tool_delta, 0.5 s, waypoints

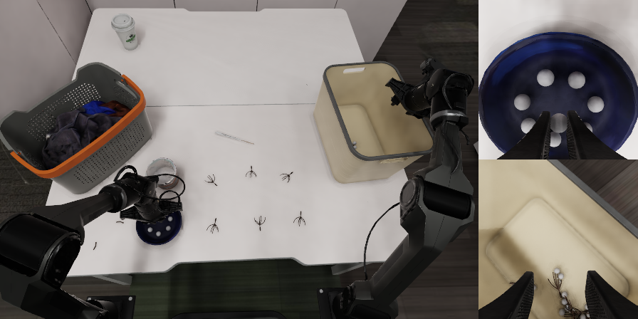R 481 611 513, 16 87 46, 77 18 -61, 39. L -213 822 245, -1 100 -2, 99 1 17, 13. Camera 866, 3 88 48, 100 -3 0

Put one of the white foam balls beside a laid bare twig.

R500500500500500500501 L500503494500500500495
